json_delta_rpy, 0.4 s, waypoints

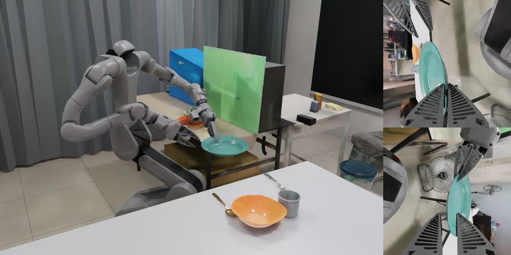R 415 -54 122, 76 35 -54, 50 22 84, 35. L 483 93 91, 53 -64 -55, -35 42 -84, 6. Camera 949 -1611 801, -32 88 -34, 94 34 0

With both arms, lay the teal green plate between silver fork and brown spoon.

{"right": {"position": {"x": 46.6, "y": 19.5, "z": -31.1}, "rotation": {"roll": -0.2, "pitch": -0.1, "yaw": 0.0}, "grip": 0.30}, "left": {"position": {"x": 3.8, "y": -1.7, "z": 3.7}, "rotation": {"roll": -0.2, "pitch": -0.5, "yaw": -0.4}, "grip": 0.00}}
